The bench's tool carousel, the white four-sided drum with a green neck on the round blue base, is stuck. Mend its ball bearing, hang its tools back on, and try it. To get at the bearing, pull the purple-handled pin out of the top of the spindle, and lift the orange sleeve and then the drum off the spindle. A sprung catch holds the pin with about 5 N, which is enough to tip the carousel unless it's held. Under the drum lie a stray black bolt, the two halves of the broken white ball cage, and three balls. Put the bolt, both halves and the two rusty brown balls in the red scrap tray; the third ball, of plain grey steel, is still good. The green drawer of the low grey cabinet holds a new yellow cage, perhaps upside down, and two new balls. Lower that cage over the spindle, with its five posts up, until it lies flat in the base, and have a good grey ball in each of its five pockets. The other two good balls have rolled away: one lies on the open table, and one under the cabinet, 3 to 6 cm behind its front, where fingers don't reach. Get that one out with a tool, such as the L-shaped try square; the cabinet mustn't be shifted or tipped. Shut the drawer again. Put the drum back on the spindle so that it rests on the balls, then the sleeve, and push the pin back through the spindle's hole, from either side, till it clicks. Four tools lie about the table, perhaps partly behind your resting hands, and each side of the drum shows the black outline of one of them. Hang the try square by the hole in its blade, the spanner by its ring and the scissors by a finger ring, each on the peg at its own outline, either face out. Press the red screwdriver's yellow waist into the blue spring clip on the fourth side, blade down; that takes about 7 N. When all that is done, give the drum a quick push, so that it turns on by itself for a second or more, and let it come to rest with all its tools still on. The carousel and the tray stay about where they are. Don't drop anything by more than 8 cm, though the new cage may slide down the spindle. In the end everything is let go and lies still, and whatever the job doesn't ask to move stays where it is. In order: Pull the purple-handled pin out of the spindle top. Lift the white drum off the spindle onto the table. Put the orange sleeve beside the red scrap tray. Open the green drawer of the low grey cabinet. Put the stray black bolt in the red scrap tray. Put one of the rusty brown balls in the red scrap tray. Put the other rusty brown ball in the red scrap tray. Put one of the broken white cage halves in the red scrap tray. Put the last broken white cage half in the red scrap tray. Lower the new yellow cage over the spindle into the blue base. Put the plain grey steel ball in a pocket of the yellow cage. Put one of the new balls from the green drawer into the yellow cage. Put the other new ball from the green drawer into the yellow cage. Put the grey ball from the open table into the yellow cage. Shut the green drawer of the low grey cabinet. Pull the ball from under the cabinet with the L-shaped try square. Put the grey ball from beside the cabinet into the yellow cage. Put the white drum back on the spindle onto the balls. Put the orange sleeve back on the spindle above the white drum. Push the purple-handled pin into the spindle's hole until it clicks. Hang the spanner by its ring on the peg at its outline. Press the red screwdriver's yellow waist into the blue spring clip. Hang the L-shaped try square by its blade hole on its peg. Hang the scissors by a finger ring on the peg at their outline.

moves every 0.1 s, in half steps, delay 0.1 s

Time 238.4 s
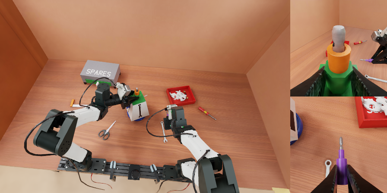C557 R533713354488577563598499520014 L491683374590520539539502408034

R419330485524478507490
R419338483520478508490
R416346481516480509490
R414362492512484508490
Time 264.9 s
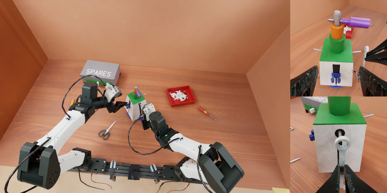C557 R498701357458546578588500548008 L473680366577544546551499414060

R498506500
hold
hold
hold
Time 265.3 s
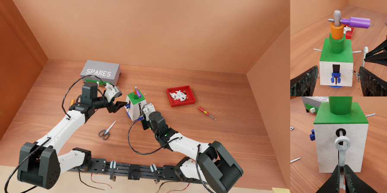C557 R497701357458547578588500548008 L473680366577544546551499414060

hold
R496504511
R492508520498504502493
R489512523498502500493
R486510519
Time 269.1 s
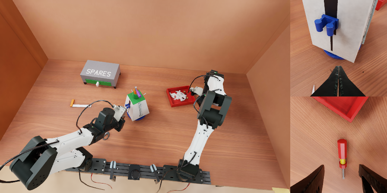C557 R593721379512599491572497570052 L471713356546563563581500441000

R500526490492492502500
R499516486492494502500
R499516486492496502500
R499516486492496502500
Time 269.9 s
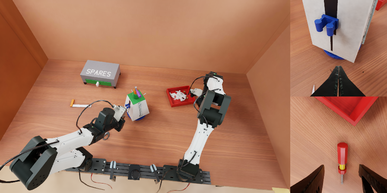C557 R594724380512599490569499572052 L471713356546563563581500441000

R498506490
R498506490
R499504494
hold
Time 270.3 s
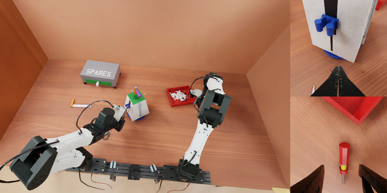C557 R594725379512599488569500572052 L471713356546563563581500441000

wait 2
R506516501500498500500
R511530502
R511542502500496500500
R508544500
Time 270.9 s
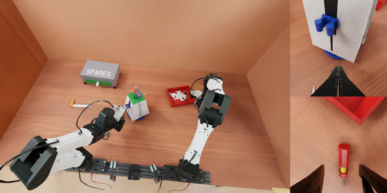C557 R595728379512599488569500573052 L471713356546563563581500441000

R504534501
R500524502
R501512504
R501504504
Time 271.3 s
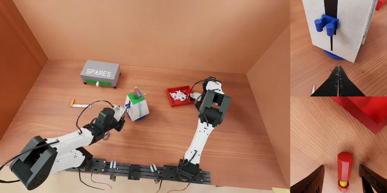C557 R595734378512599487568501573052 L471713356546563563581500441000

R501500504
R501500504
R501500504
R501500504
R501500504
hold
L513492512503500497500
L524482526509500494500
L529480533509502494500
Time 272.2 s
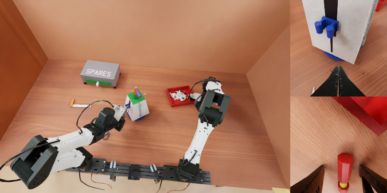C557 R595734378512598487568501574052 L472713357546561564581500441000

L534476536510502492500
L537472539512502491500
L535474540512502491500
L532478534510500492500
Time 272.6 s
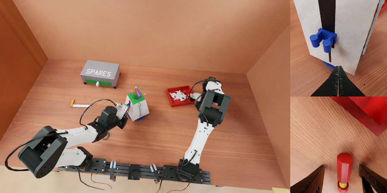C557 R596734378512598488568501574052 L475713361549557566580501440000

L529480531510500492500
L524478526509498492500
L521480520507496494500
L521480514505492495500
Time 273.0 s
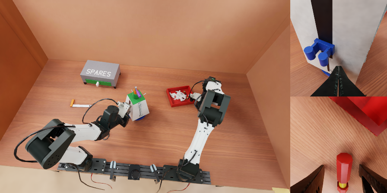C557 R596734378512598488568501574052 L478713364550554568580501440000

L521480510503488495500
L522478508503480495500
L524476509505474495500
L524478509505466493500
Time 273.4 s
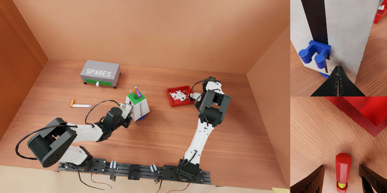C557 R596734379512599488568500574052 L482713362547553570583501444000

L522480510505460493500
L523480511507452492500
L523480513510446492500
L524480515514442489500
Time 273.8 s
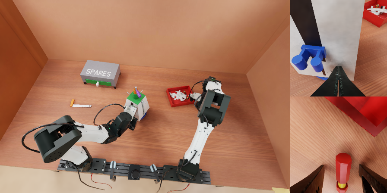C557 R596734379512599488568500574052 L487714360537553576590501456000

L524478517516438488500
L521478520518436488500
L521472522522438487500
L519470523524442487500
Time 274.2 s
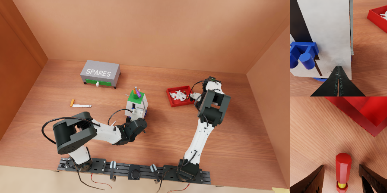C557 R596734379512599488568500574052 L492715360516550585598504479000

L517470521526446486500
L517470521526450486500
L517470521526454486500
L516470519523460485500
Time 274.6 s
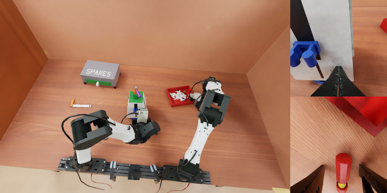C557 R596734379512599488568500574052 L495715362493543590600506505000

L516472519523466485500
L516472517519470486500
L515476515516474488500
L515478515516478486500
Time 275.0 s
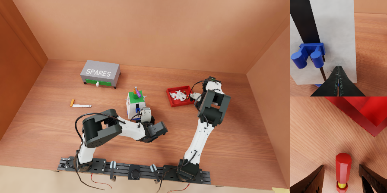C557 R596734379512599488568500574052 L496714364481539590598506518000

L514480517514482487500
L514478497512488489500
L515476474509494494500
L520474459509496492500
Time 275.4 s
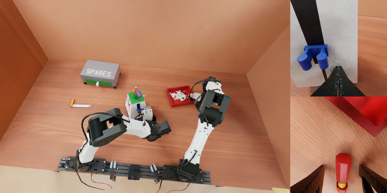C557 R596734379512599488568500574052 L497713364475537589597505525000

L525474454510496490500
L523478462512496487500
L518480472513496485500
L516482486512496487500
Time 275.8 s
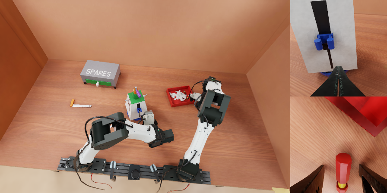C557 R596734379512599488568500574052 L498712355474537589596507525000

L514484497510496490500
L513486503509498492500
L511486504507500496500
L511486504508500498500
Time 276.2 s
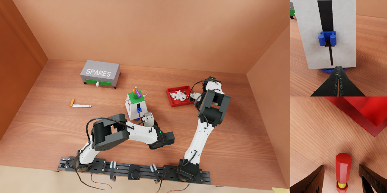C557 R596734379512599488568500574052 L498711354474537589596503527000

L511486504508500498500
L509488502506502499500
L506492501
L504496501
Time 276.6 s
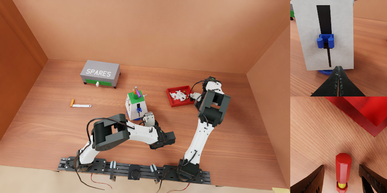C557 R596734379512599488568500574052 L499710354474535590596501527000

hold
hold
L497482488483500508514
L491464477468498515507
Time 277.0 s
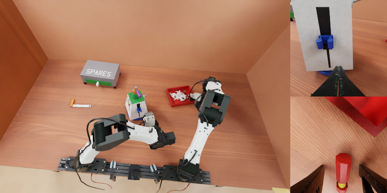C557 R596734379512599488568500574052 L499709354473534590596505527004

L489458468443498522506
L486458462425498522500
L485462456410504521509
L484468452402510519507
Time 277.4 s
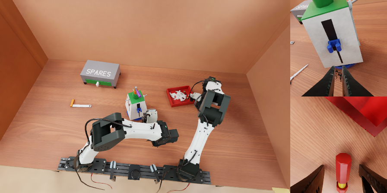C557 R596734379512599488568500574052 L497702350465550579593529522011

R500500500500500500460 L480474453397520516511
R500500500500498500460 L479476451394528510508
R504452511506498499478 L481472449392538501511
R509406523511498496491 L487470448394544490507
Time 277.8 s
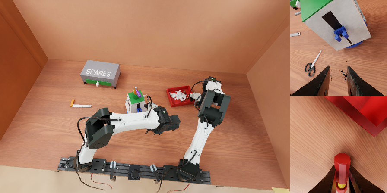C557 R596734378512598488568501574017 L494697345462577551589545498026

R486392513516500490492 L488466445399552477511
R464390506523500485492 L492464442403558466508
R415398477534502476490 L487466439408564454511
R379414462545506472490 L487470437413566445508
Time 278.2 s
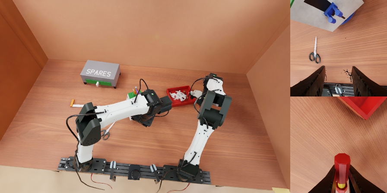C557 R592723377515599492567495574017 L490693340476596515587529460040

R355428445558512473490 L487468437426568432511
R355434441569518477490 L493466438436568422508
R357444434578524492490 L498458443452568410508
R361452433587528504490 L501452449465566401505
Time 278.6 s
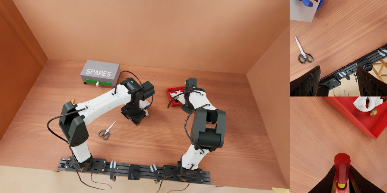C557 R566713369528593525562462569017 L485690335503599485573488433054

R363456435589530524490 L501448455480562396500
R366456437588530540490 L500444461491556389500
R371458440582528560490 L500442473507550388500
R374458439577526574490 L501440485519546386500
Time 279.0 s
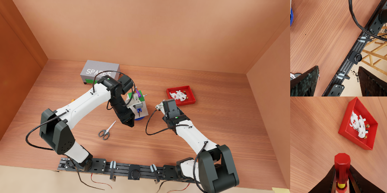C557 R538707359518573566570443544017 L482685333540587472541455420057

R375466441563524585490 L504444499531538385500
R375474443552522589490 L504448511541532385500
R374464455538520590490 L503452522552524389500
R374456465529518590490 L503454532559516391500
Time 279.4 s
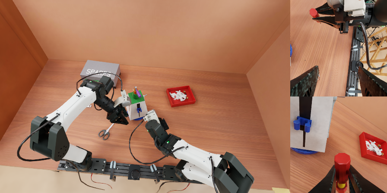C557 R511702349491548587589465528017 L479682336573563474505457410057

R405464498519518572490 L504456536561508401500
R436478524511516553490 L502460536557502410500
R469482546506514529490 L497460552539500432500
R479480554504510518490 L490460568520500451500
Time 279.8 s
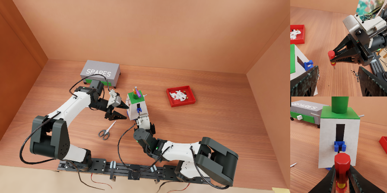C557 R495700348481535592597494523017 L479681345593536487490491401057

R488478541503506512490 L484476608511500465500
R487478525504502511490 L479484640515500472500
R484476514504500509490 L486494644520500477500
R486478511504500507490 L493498632526498478500
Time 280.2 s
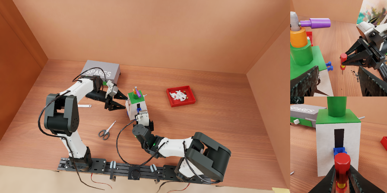C557 R494701352483534592598497519017 L477682362595527485488488401057

R488478511504500507490 L514488585521496481500
R488478511504500507490 L526484548513494483500
R491482508503502505490 L522476518499494484500
R495488505 L515470495483496485500
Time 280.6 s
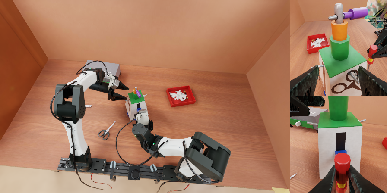C557 R493699353482533593598498520017 L478686378596527489487505401057

R498492502 L508468488485496485500
L504468491488496484500
L504468491490498484500
L504468491494498483500
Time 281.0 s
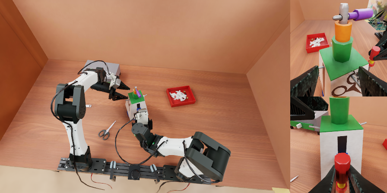C557 R492698353482533593598499520017 L479686378596527488488500401057

L505472495499498484500
L503478497499498488500
L502482498500498492500
L500488500
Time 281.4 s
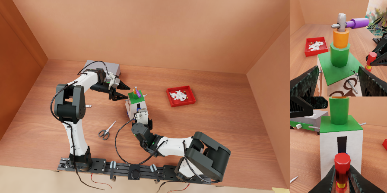C557 R492698354482532593598499519017 L479684377597521488489498401057

L500494500
hold
hold
hold
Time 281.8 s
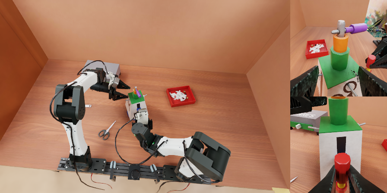C557 R492698354483532593598499519017 L479682377598519489489498401057

L514506497
L530508496501500504500
L545506488491500504500
L550506485481500506500
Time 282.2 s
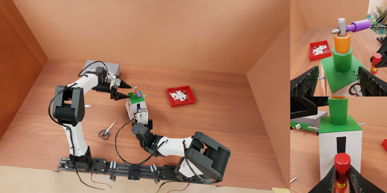C557 R492698354483532593598499519017 L482683378598519490489508401057

L540510485475498505500
L530514489473496506500
L515514495475496507500
L505512497479496508500
